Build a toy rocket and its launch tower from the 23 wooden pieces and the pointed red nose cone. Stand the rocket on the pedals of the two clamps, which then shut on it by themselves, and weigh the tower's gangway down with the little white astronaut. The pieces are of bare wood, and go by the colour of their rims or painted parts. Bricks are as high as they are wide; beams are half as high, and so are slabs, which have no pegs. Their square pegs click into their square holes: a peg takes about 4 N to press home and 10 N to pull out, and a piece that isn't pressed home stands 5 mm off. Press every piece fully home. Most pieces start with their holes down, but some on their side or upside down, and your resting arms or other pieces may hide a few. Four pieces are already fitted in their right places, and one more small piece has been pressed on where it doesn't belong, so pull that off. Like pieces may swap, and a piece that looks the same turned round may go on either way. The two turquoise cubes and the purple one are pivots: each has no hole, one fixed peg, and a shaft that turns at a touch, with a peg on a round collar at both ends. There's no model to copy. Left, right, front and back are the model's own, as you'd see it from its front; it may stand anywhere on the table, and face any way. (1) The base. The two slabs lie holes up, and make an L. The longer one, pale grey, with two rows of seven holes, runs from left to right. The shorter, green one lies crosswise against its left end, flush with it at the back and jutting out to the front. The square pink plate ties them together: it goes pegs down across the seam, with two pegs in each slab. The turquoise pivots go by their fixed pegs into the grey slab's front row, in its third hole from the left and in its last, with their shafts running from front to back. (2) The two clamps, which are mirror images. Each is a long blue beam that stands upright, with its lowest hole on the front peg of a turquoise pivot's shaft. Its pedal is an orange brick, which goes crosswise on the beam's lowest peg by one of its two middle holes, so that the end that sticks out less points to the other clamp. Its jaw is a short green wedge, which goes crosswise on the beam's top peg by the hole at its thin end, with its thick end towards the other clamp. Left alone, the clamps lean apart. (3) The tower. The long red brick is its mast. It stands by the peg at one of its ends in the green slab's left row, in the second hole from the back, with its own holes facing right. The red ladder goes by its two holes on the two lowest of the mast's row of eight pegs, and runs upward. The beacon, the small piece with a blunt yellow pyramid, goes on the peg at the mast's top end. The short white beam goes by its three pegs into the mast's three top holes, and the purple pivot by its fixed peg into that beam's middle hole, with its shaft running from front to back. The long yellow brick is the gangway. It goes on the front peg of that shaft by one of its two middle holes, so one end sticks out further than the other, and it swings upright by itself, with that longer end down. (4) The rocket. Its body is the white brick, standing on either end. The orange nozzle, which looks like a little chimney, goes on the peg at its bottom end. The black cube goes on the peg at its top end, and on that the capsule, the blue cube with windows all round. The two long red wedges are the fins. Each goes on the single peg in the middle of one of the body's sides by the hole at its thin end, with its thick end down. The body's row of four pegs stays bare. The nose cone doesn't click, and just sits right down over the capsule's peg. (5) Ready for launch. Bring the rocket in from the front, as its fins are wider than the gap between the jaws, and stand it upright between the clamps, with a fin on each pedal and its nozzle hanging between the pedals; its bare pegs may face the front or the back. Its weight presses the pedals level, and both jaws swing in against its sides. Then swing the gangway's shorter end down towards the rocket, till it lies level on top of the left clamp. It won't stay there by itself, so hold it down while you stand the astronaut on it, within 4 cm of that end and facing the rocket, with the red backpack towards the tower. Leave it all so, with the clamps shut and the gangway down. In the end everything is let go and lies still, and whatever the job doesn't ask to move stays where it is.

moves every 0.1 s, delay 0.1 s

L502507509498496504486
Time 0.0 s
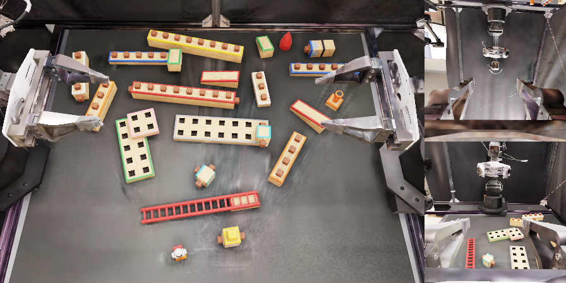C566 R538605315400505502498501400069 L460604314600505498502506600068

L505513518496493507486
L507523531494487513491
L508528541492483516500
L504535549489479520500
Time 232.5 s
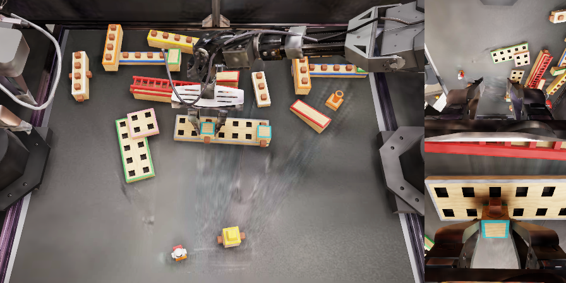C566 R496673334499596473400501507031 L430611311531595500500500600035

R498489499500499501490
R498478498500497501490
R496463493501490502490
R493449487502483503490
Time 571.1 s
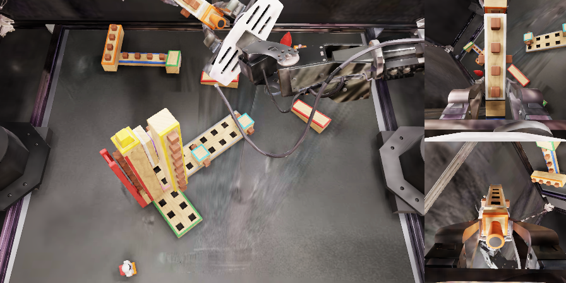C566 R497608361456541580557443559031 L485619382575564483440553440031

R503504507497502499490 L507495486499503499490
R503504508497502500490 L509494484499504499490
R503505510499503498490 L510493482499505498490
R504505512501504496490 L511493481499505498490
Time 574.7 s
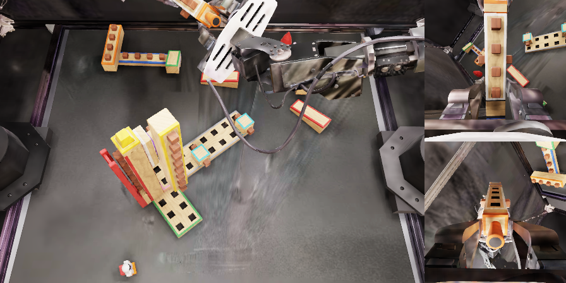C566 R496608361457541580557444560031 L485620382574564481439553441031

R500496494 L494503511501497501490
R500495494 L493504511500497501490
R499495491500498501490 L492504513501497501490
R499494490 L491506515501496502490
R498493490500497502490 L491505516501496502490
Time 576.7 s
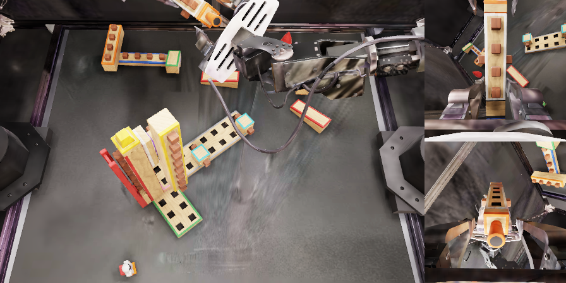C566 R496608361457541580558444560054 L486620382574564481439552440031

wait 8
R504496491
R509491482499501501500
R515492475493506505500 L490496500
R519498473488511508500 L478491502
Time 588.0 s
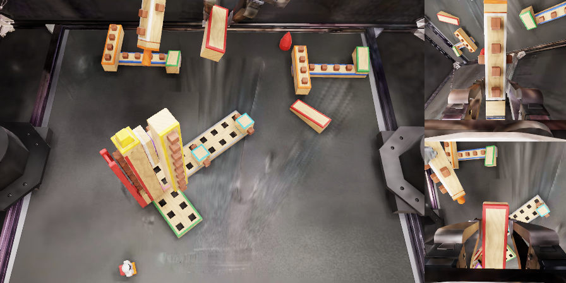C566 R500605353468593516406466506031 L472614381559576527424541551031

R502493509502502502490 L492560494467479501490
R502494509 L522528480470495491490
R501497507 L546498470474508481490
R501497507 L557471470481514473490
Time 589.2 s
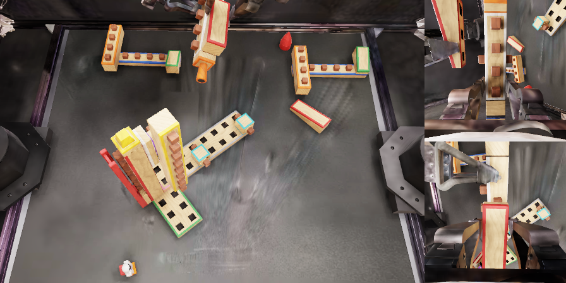C566 R501604355467593518407465507031 L499614370585547477456588518031

L500488495500501497490
L499488496501501497490
L499488495501501497490
L498490496
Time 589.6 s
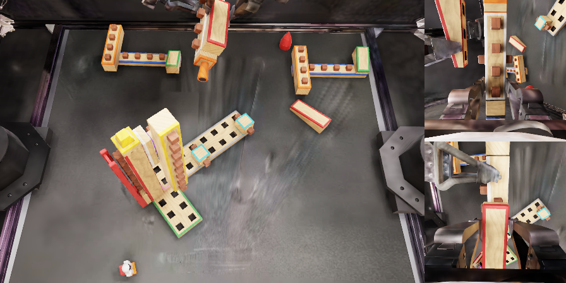C566 R501604355466593518407465507031 L500613370586546476458589518031

L498490497
L498493498
L499497498
hold
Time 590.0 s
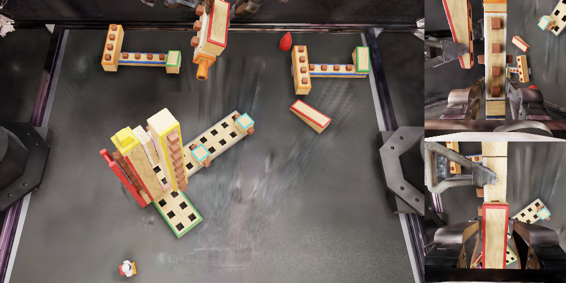C566 R501603355466593518407465507031 L499611369587544476459589519031

hold
hold
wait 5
R500500501500498499490
R500501505501497499490
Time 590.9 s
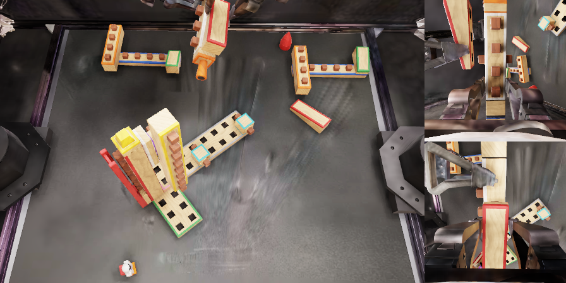C566 R501603355466592518407465507031 L499611369587544476459589519031

R499502505
R498505504
R498505501
R498506501
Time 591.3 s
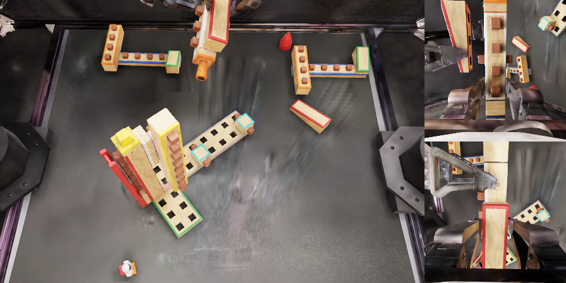C566 R501603356466592518407464505031 L499611369586544476459589519031

R498506500
R498507501
R499508501
R498509501
R498509500
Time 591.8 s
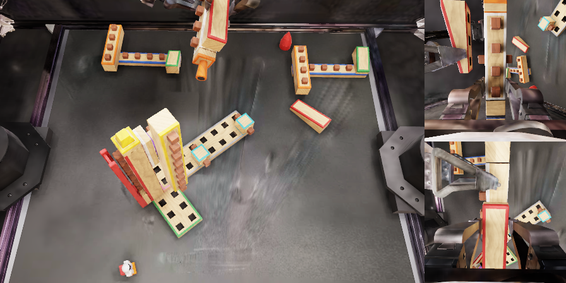C566 R501602356465592518407464505031 L499611369586544476459589519031

R499510500
R499511500
R499512500
R500511500
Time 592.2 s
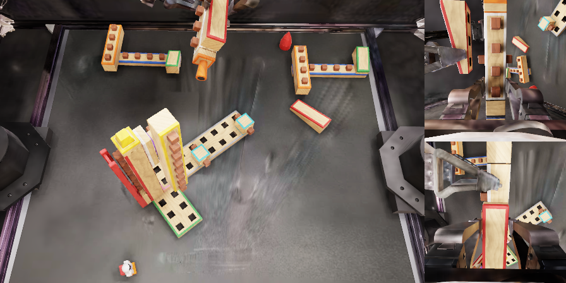C566 R500602357464592518407463505031 L499611369586544476459589519031

R499511501
R499512500
R499512501
R499511501
R499512500
R499511500
R499510501
R499511500
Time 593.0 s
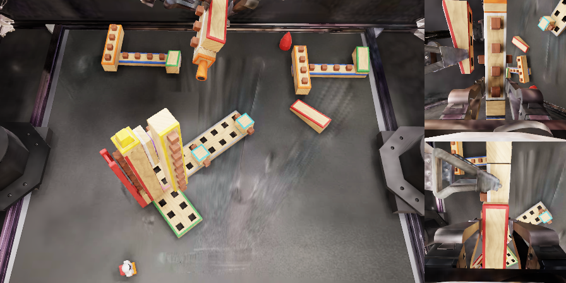C566 R500603357465592518407463505031 L499611369587544476459589519031

R499510501
R499507501
R499505501
R499503500
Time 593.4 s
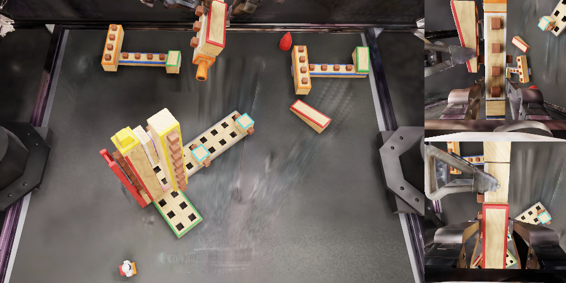C566 R500605357466592518407465505031 L499611369586544476459589519031

R499503500
R500504500
R499503500
R500503500 L500498500
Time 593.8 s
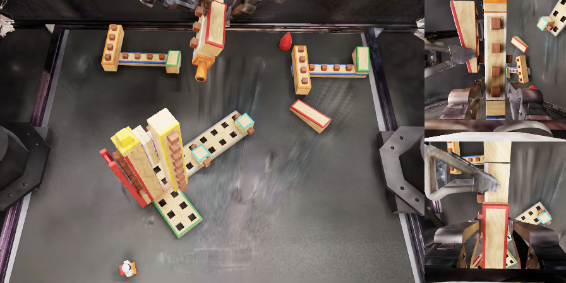C566 R500606357466592518407465504031 L499611369586545476459589519031

R500503501 L500498500
R500500500
L500498501
L501498500
L501497501
R502496499 L500498501
R502493497 L501498500
R504491496500500501490
R503489495501499503490
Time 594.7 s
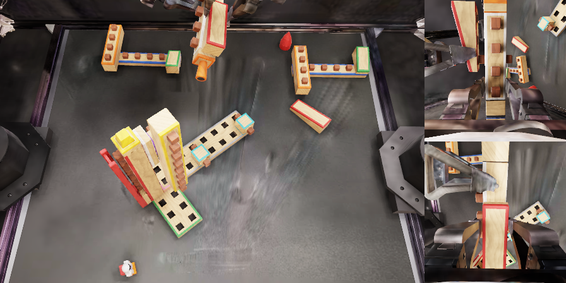C566 R500606357467593517406466505031 L499611369587544476459589519031

R502489495501499503490
R502491496
R501491496
R501493497
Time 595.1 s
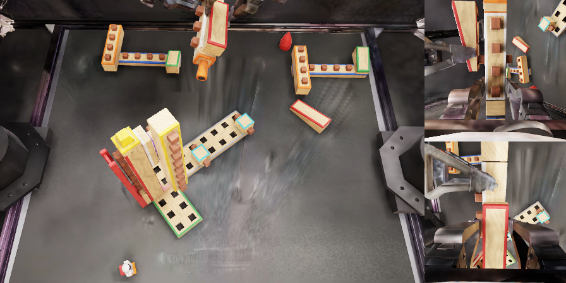C566 R501606356466593518406465505031 L499611369587544476460590518031

R500495497
R500495498
R500494497
R501494497
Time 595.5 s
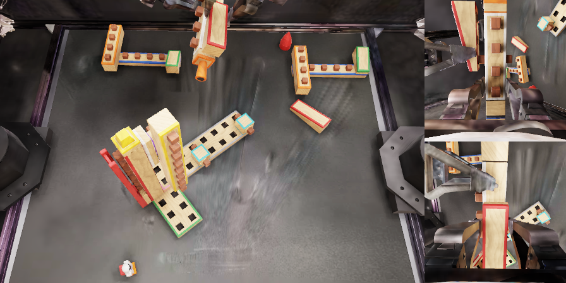C566 R500606357466592518407465504031 L499611369586545476459589519031

R501493497
R501493497
R501496497
R500496498
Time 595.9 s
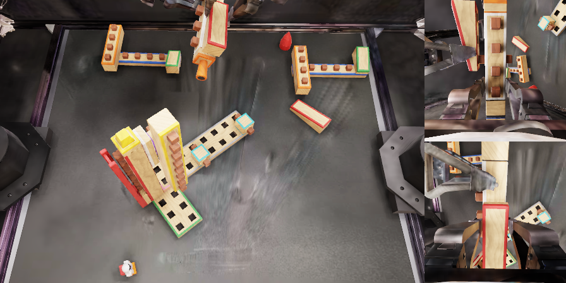C566 R501606356465592518407464504031 L499611369587544476460589519031

R500497499
R500496499
R500497499
R501497500
R500498499
hold
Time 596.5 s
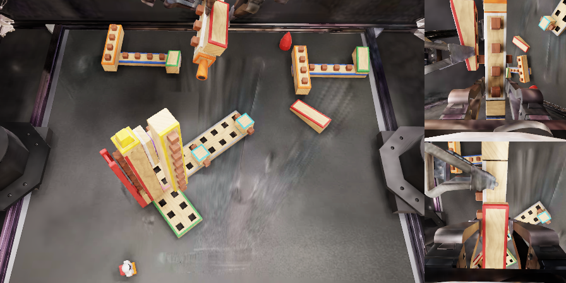C566 R501605356465592518407464504031 L499610369587544476460590519031

hold
hold
hold
L499502500
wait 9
R499500501
hold
hold
hold
R499501501
R499501502
R498501502
R498502501
R498503501
R498504502
R498504502
R499504501
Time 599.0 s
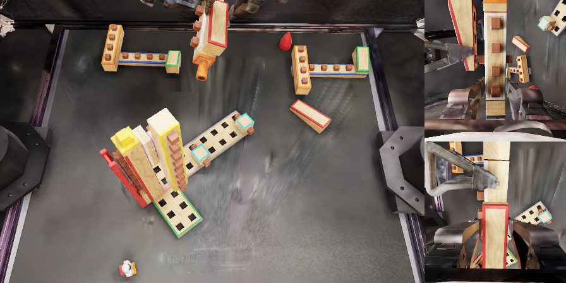C566 R500605356464592518407463504031 L499611369587544476459589519031

R499505501
R499505502
R499506501
R499506501
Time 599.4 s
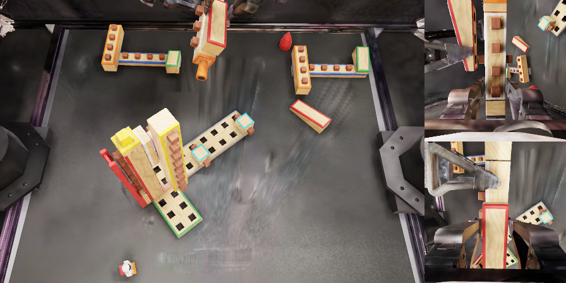C566 R500604356464591518407462504031 L499611369587544476459589519031

R499506501
R500506501
R500506500
R500505501
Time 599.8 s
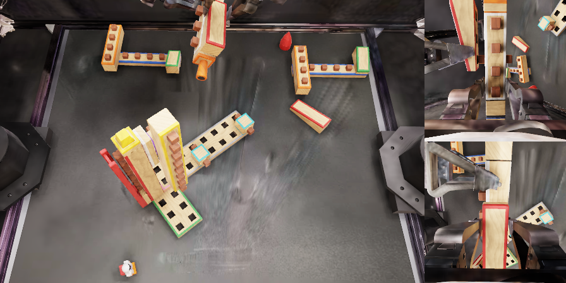C566 R500605356464591518407462504031 L499611369587544476459589519031

R500505501
R500505501
R500505501
R499504501
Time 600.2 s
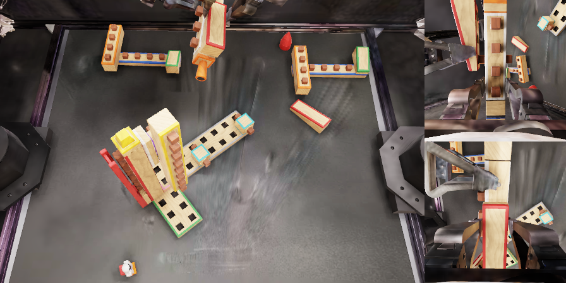C566 R500606356464592518407463504031 L499611369586545476459589519031

R499504501
R499505501 L501498500
R499503501
hold
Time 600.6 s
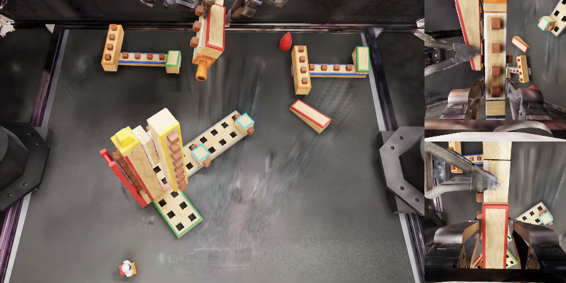C566 R499607356464592518407463504031 L499611369586544476459589519031

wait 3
R500502501 L501497499
R499505501500501500490 L502495498500501499490
R499508501 L503492497
R500510501500501499490 L504488496500501497490
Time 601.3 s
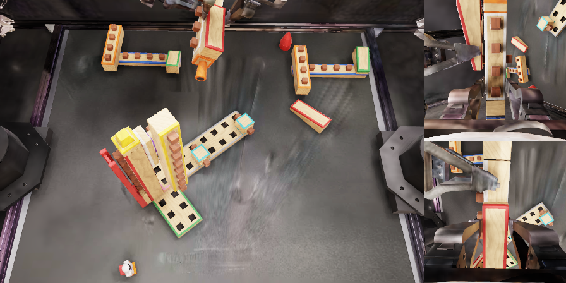C566 R499608356464592518407463503031 L499611369586545476459589519031

R500511501499501498490 L505486496500501497490
R500511500499501497490 L506484494500501496490
R500512502499501497490 L507481494500501495490
R500514502499501496490 L507479493500501495490
R501517502499501496490 L508476492500501495490
